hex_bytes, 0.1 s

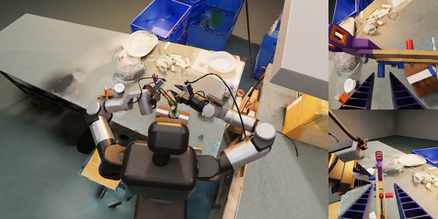R 64 866 634, -73 15 67, 68 0 73, 43. L -52 940 666, 17 65 74, 73 42 -54, 31. Camera 1221, 1 87 49, 100 -1 0

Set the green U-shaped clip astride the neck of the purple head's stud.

80080080080080080092380080D7147F7809804B04
